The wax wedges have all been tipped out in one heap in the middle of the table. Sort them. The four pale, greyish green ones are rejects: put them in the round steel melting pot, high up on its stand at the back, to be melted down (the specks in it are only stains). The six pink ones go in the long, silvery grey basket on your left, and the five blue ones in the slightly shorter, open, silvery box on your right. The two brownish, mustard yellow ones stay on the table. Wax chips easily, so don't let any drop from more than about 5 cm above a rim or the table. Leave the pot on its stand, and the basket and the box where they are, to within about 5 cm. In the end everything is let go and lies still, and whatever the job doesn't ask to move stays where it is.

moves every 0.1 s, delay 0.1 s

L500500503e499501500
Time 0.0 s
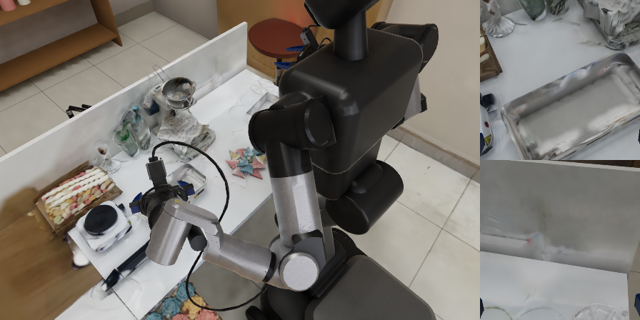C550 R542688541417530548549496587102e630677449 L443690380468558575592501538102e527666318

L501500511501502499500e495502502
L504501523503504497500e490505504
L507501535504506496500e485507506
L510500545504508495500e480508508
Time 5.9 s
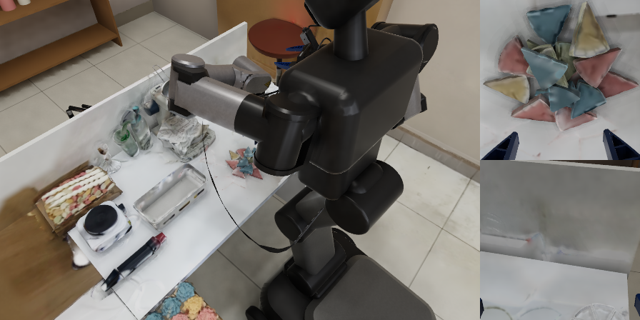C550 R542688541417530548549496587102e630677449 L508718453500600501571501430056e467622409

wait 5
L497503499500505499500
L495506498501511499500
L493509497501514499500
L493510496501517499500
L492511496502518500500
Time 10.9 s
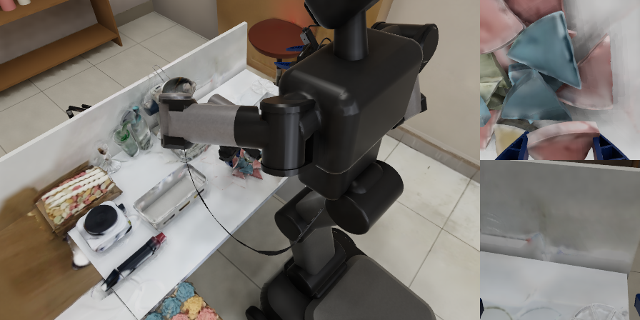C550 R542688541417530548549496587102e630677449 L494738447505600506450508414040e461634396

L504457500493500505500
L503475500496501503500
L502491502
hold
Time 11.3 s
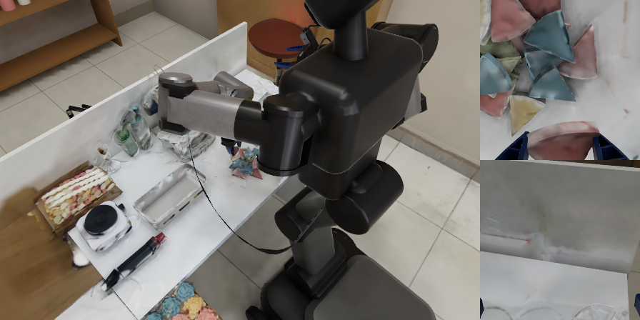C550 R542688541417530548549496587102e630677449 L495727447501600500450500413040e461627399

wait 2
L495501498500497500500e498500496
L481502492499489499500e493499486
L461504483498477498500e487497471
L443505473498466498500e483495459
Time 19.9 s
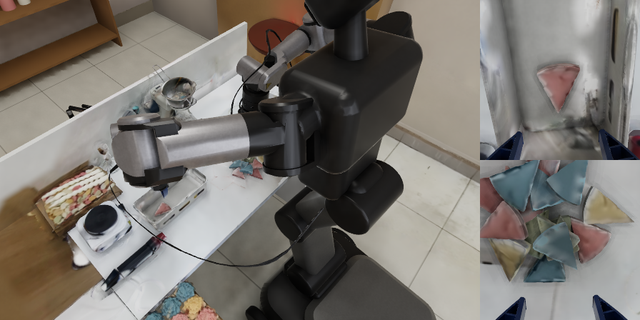C550 R511725462496600501418496556045e563637497 L432724399500600501575500433050e455615352

R497502497500496498500
R497503493499496498500
R497503494499497497500e487485494
R498502495499498498500e487482496
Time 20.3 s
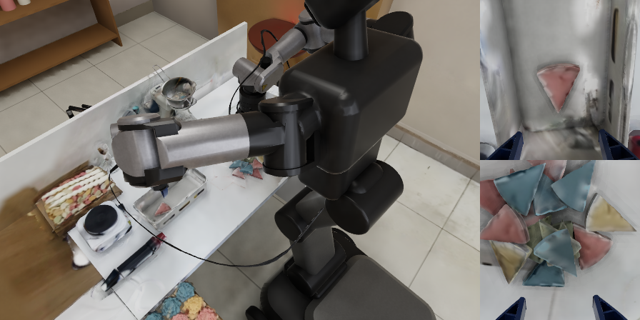C550 R511726459500600499415501553045e559634496 L432724399500600501575500433050e455615352

R497500503
hold
hold
hold
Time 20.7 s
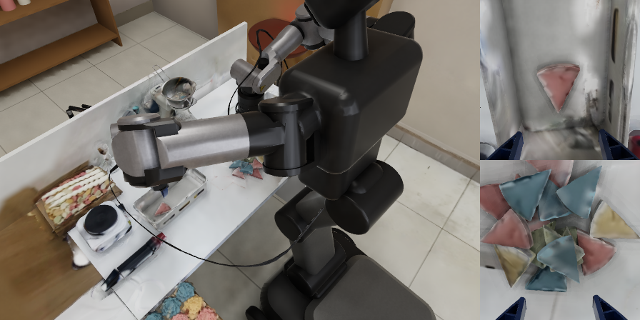C550 R510726460500600500414500552045e557631495 L432724399500600501575500433050e455615352

hold
R499503500500494500500
R499507499500489500500
R499511499500485499500
R498514499500482499500e493499494
R498515499500481499500e494500494
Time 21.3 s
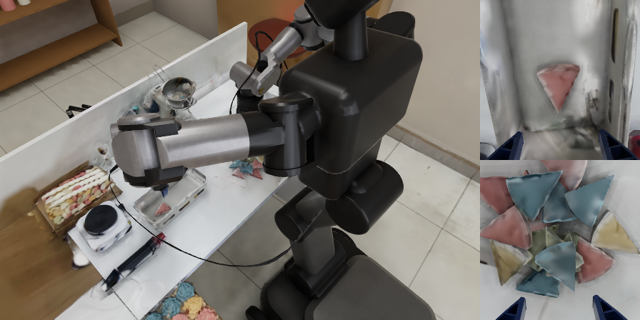C550 R509730459501600499405501532045e555632494 L432724399500600501575500433050e455615352

R499513500500481500500
R499513499500482500500
R500515499500482499500
R500518499500488499500
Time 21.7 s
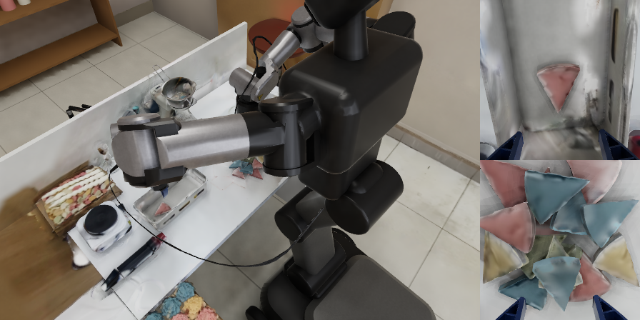C550 R508735459501600500400501504045e554633492 L432724399500600501575500433050e455615352

R501521500500494500500
R501520499
R502517499
R501509499500500500494
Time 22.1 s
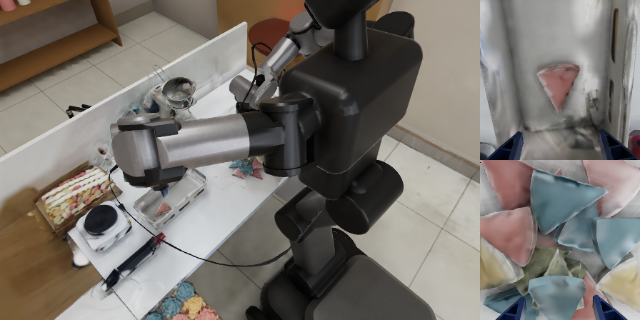C550 R508742459501600500400501499045e553636490 L432724399500600501575500433050e455615352

R501503500500500499494
R500501499500500500489
R501501499500500500489
R501500499500499500489
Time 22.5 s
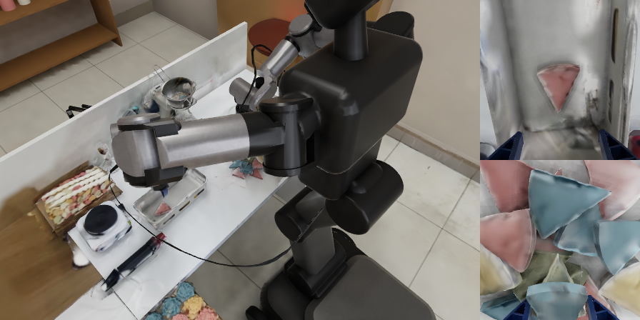C550 R508743459501600500400501499031e553637489 L432724399500600501575500433050e455615352

R501500500500500500489
R501500500500500500489
R500500500500500500489
R500500500500500500494
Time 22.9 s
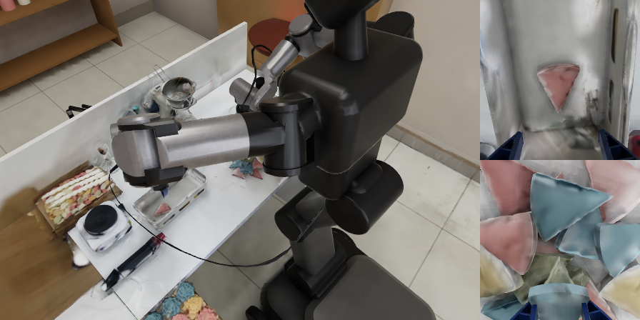C550 R508743459501600500400501499028e553637489 L432724399500600501575500433050e455615352

R500500500500500500494
R500494500500500500494
R500487500500500500504
R498476500
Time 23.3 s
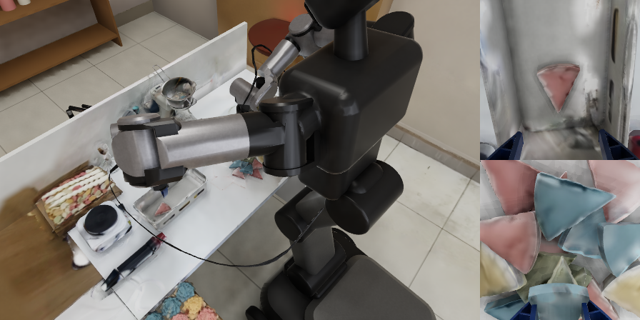C550 R509741459502600500400502499028e553636490 L432724399500600501575500433050e455615352

R497468499
R497466497
R497467495500500502500
R498480496
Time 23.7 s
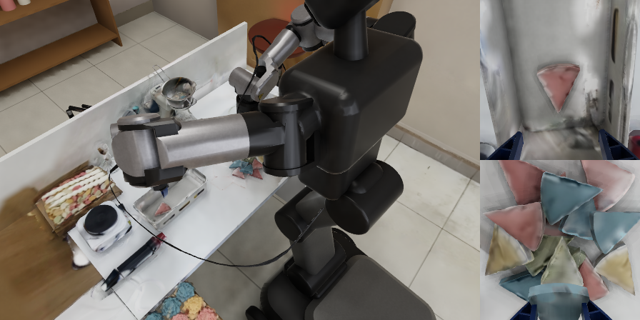C550 R509729458501600500400501499028e554630492 L432724399500600501575500433050e455615352

R498492499
hold
hold
R500498508e503498504
R503496529500501499500e513494513
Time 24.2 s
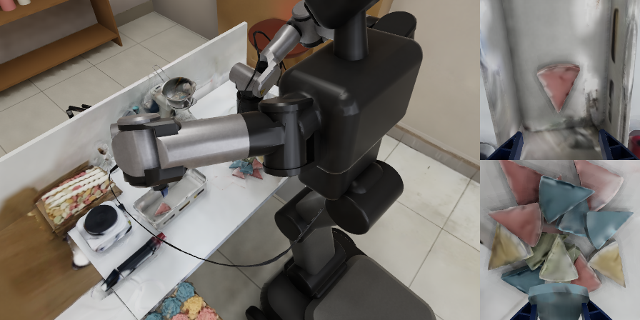C550 R509727458501600500400501499028e556627495 L432724399500600501575500433050e455615352

R508492554500502499500e525489523
R515488575500505500500e538485531
R523485584500506500500e546482532
R528483584500505500500e549481527
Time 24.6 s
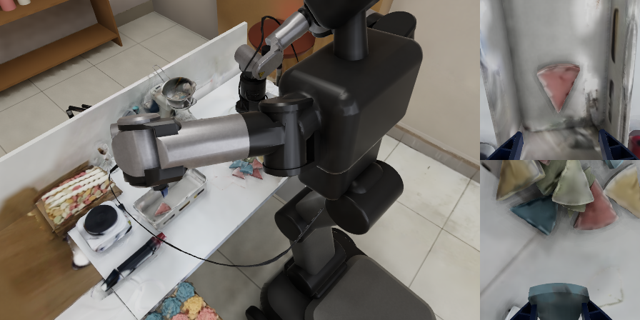C550 R515723485502600500400502502028e567622504 L432724399500600501575500433050e455615352

R529482575500505501500e546482521
R527484560501505502500e540485515
R518489537501503502500e526490508
R507496513e510496503
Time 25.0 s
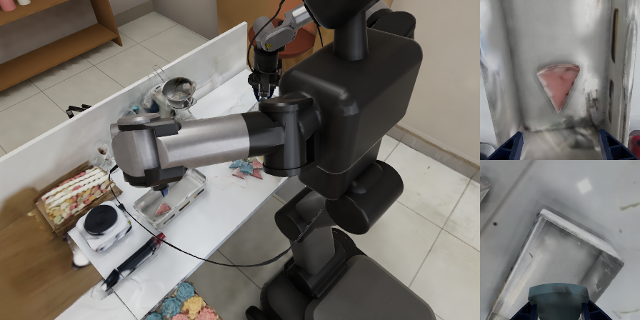C550 R525717510500600501400500507028e582617511 L432724399500600501575500433050e455615352

hold
hold
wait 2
R505507511
R511515523
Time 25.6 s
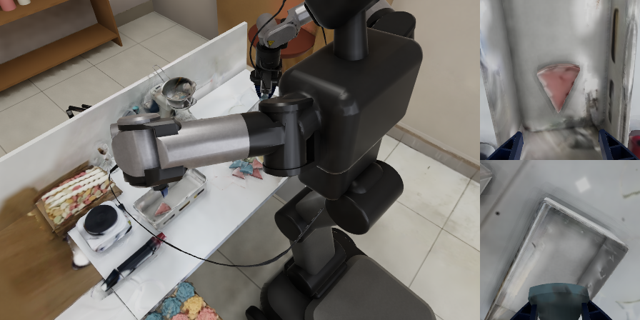C550 R525717511499600500400499505028e584617512 L432724399500600501575500433050e455615352

R513516525
R513518523
R512520525
R515524528
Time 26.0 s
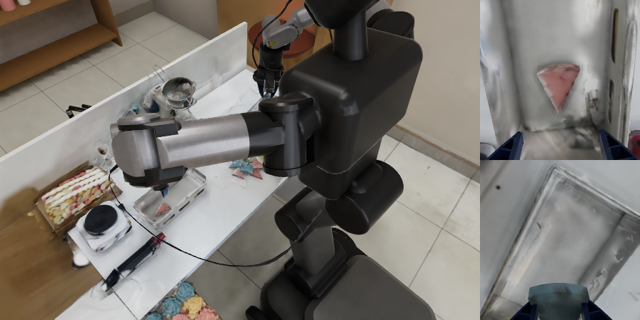C550 R530724521499600500400499505028e586620512 L432724399500600501575500433050e455615352

R509516518
R505521508
R502530505
R506537506
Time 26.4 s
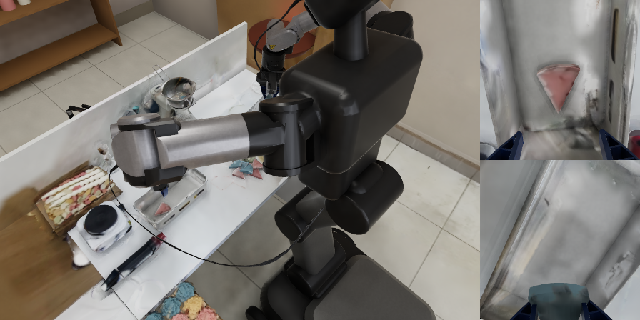C550 R532733527499600500400499506028e586626511 L432724399500600501575500433050e455615352

R505536504
R502534502
R501520500500500499514
R502508500500501499511
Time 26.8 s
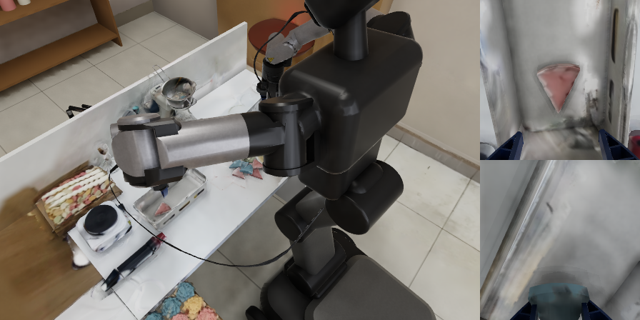C550 R533746528500600500400500506032e583633509 L432724399500600501575500433050e455615352

R500501501500501500507
hold
hold
hold
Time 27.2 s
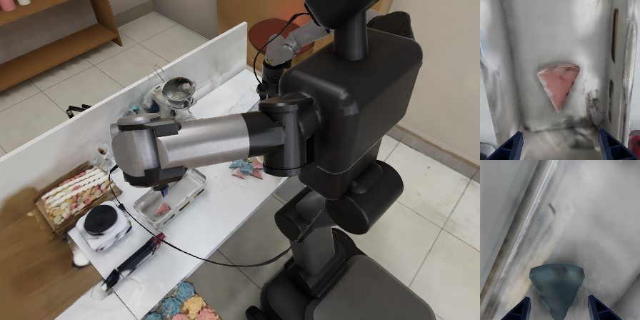C550 R533746528500600500400500507039e583633509 L432724399500600501575500433050e455615352

R500488500
R500476500
R500461508
R501453513
R503450520
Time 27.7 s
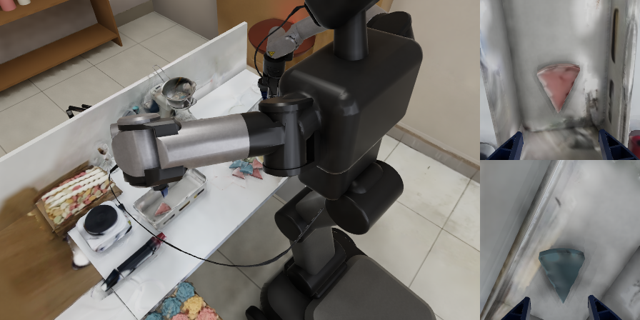C550 R535733530501600499400501507039e587626511 L432724399500600501575500433050e455615352

R505452524
R506455525
R505457524
R502474515
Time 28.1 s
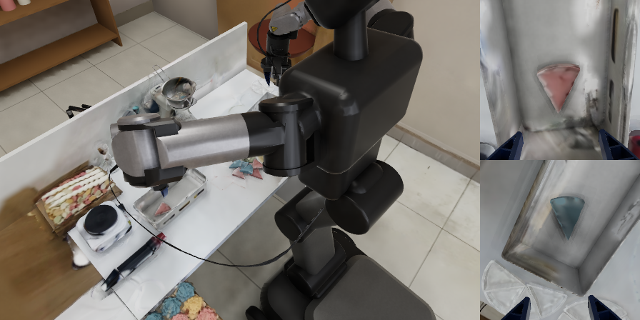C550 R538716538501600499400501507039e591618513 L432724399500600501575500433050e455615352

R499490507
hold
hold
L504501504e499501502
L514502514e498502508
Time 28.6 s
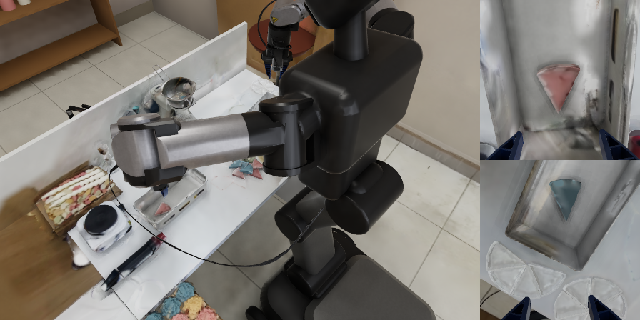C550 R537713540500600500400500507039e592616513 L433724399500600501575500434050e455615353

L528503527500501499500e496505517
L539503536e496506525
L546502540499501499500e496507530
L549501540e497507533
